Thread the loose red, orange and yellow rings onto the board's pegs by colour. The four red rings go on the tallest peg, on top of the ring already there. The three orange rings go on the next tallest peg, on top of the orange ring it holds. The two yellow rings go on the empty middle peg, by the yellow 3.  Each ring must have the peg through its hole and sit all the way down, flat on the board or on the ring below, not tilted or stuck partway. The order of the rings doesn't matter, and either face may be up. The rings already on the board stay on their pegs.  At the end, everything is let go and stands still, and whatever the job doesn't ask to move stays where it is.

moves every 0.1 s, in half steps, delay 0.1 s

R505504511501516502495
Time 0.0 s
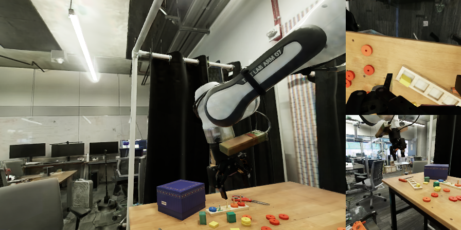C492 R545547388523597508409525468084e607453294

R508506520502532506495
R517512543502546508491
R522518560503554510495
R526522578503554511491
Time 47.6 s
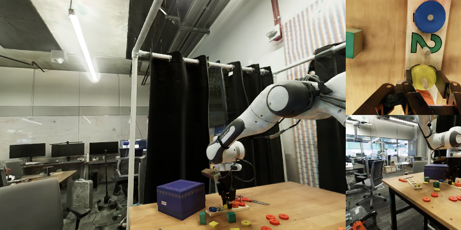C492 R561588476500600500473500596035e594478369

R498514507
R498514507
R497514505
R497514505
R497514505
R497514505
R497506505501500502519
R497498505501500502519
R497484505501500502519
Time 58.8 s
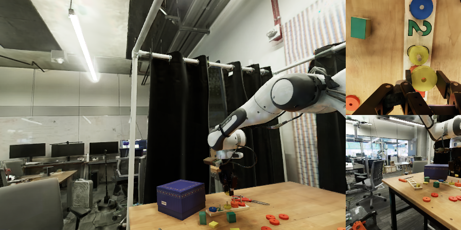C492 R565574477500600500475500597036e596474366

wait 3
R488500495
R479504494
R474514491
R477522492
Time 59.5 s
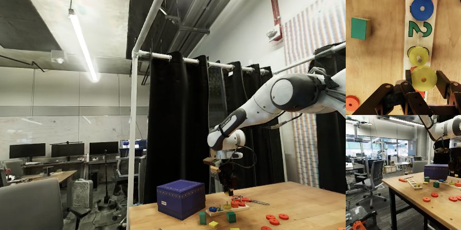C492 R564574477500600499474501596036e595475366

R481524493
R487520498
R492518500
R494518502505504503490
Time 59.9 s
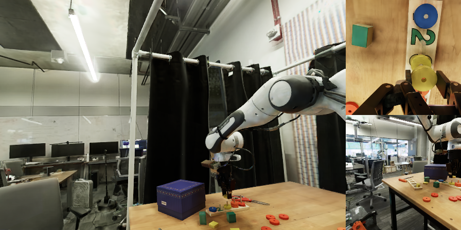C492 R562578476500600498472502596036e594476367

R495518504505504503490
R495518504505504503490
R496516501504504501490
R496516501504504501490
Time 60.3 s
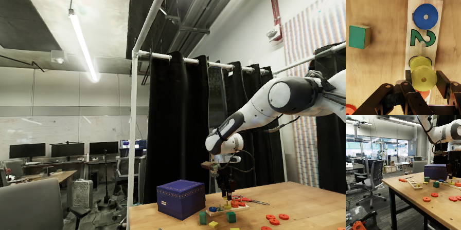C492 R562580476500600498472502596036e594476368

R496512499504504501490
R496508499504504501490
R496506501504504501490
R498504501504504501490
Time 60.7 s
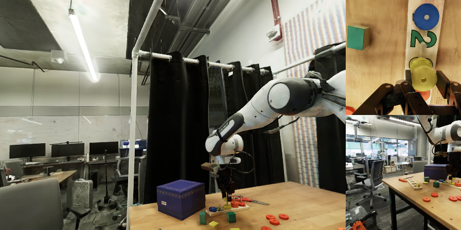C492 R561580476500600498472502596036e594477368

R498504501504504501490
R498504501504504501490
R498504501505504503490
R496504501505504503490
R498504499504504501490
R497502497
R497502497
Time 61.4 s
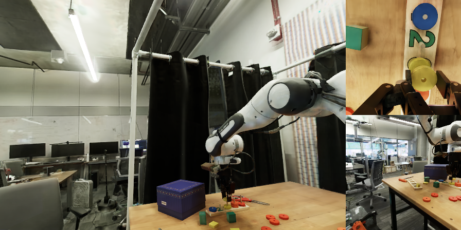C492 R561581476500600499472501596036e594477368

R499502496
R499502496
R500502494
R501500496
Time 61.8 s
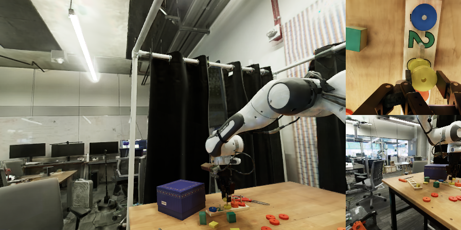C492 R561581477500600499473501596036e594477368

R501498496
R501498496
R501498496
R501498496
R501496496
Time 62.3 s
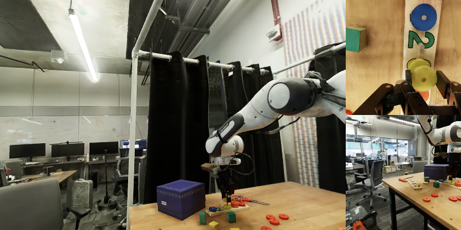C492 R561582477499600499473500596036e594477368

R500496494
R501494496
R503494495
R503494495
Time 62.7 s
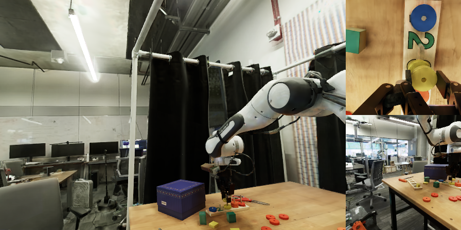C492 R561582476499600500474500597036e594476368

R503496495
R503492495
R503490495
R503492495
R503496495
R503496495
R501498496
R501496496
R501496496
R501496498
R501496498
R501494498
R501494498
R501494498
R501494498
R501494498
R501496498
R501498496
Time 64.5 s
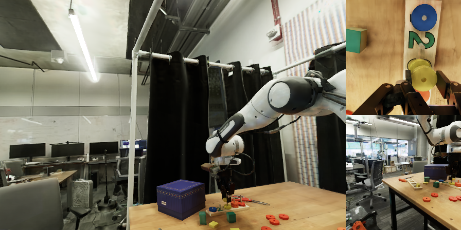C492 R561581476500600500474500597036e594476367

R501500496
hold
hold
hold
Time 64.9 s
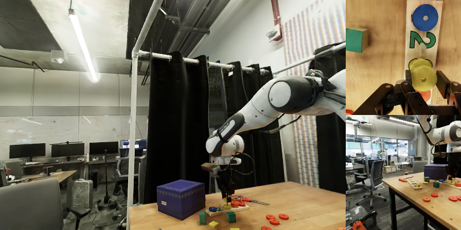C492 R561581476500600500474500597036e594476367

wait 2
R501504502
R499510504
R499516504
R498520507
R499522509
R499526509
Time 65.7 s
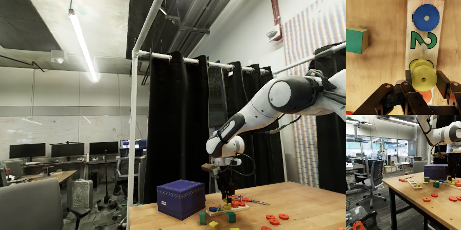C492 R561582475500600500474500597036e594476367

R497528509
R497528509
R497530511
R499530511
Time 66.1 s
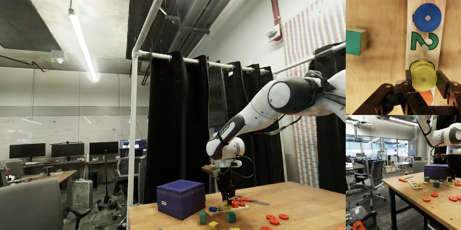C492 R561584475499600500474500597036e594476368

R499528511
R499522511
R497518509
R497514509
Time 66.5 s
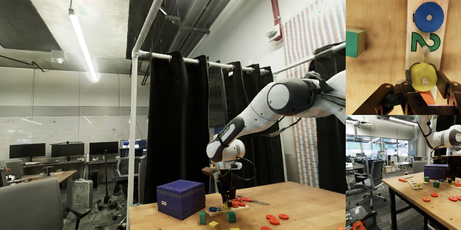C492 R561586475499600500474500597036e594477368

R499512509
R499512509
R499512509
R499512509
R499512509
R499512509
R499504509500500500517
R499498509500500500517
R499482509500500500517
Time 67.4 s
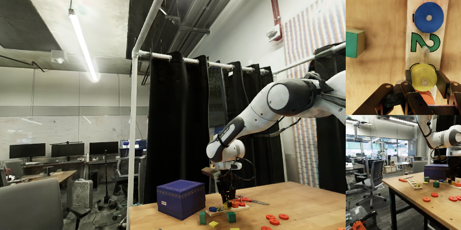C492 R561587476500600500474500597042e594477368

R499466509500500500511
R502436499
R505414488
R520418454
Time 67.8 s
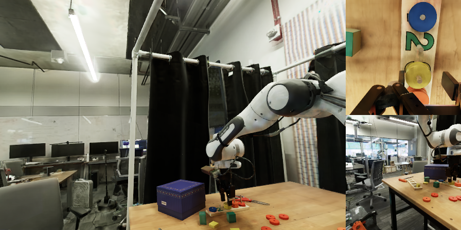C492 R561584477499600502474498597053e594477368

R530428426
R539444400
R544462382
R546472375
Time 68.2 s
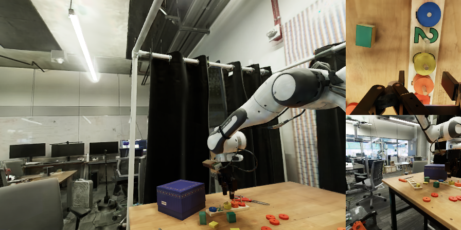C492 R564576470501600501474499597053e596470361

R546478375
R535482402
R535484403
R535484402
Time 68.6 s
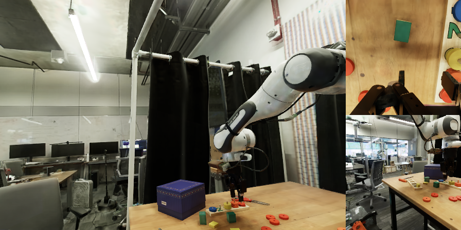C492 R570575458502600500475500597053e598463351

R538484392500498506500
R530484412500498506500
R529482410500498506500
R530482405500498506500
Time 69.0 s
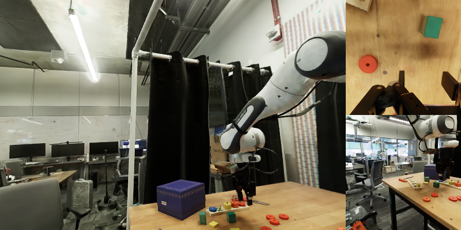C492 R575575447502600500475501597053e600458342

R535482395500498506500
R527482417502498506500
R530482412502496508500
R530484407502496508500
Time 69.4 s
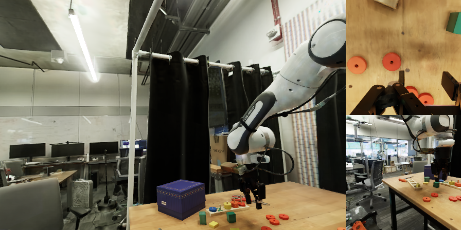C492 R579575436502600499476501597053e602455333

R536486397502496506500
R529486418502498506500
R529494416502498506500
R529502416502498506500
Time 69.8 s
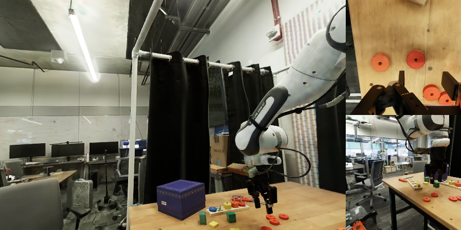C492 R583575425502600499475502597053e604453323

R529510416502498506500
R526508427502498506500
R520512442504498507500
R514514456504498507500
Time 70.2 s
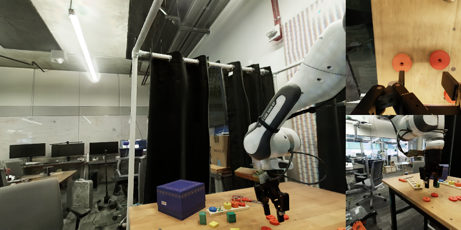C492 R587579416502600499476502597053e606452317

R510518465502498506500
R510516470502498506500
R508512477
R505504484
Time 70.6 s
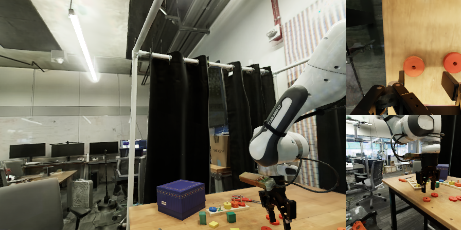C492 R588583412501600499476501597053e606452315

R505504488
R503504491
R504506493
R504510493
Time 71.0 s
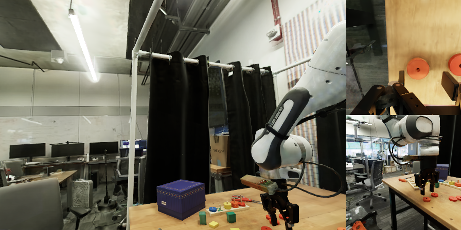C492 R588585410501600500476500597053e606452315

R503506495
R503504497
hold
hold
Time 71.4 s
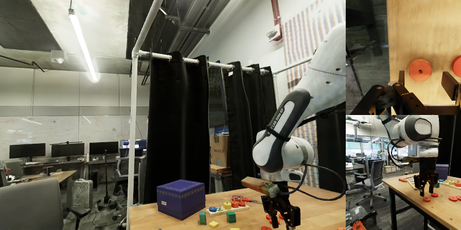C492 R588586410501600500476500597053e606452315

R502496499
R502496499
R502496499
R502496499
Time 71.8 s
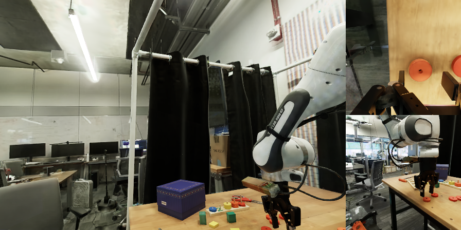C492 R589586410500600500475500597053e606452315

R499496498
R499496498
R499496498
R499496498
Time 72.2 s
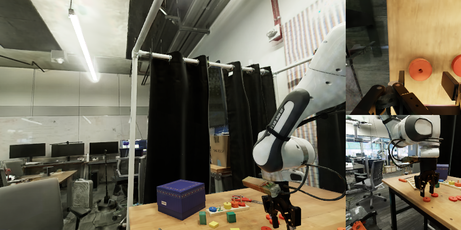C492 R589586410500600500475500597053e606452315

R499496498
R499496498
R499496498
R499496498
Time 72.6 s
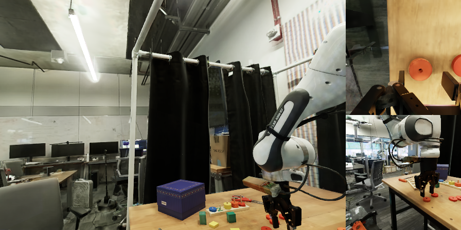C492 R589586410499600500475500597053e606452315

R499496498
R499496498
R499496498
hold
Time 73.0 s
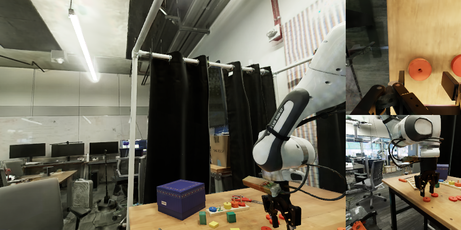C492 R589586410499600500475500597053e606452315

hold
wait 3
R499514498
R499524498
R500530500
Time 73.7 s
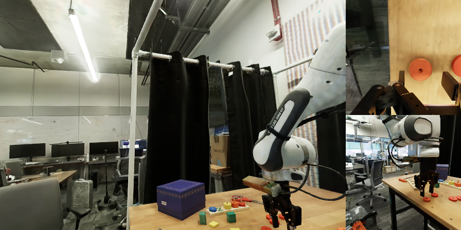C492 R589586409499600500475500597053e606452315

R499528502
R500528506
R498528507
R499530509
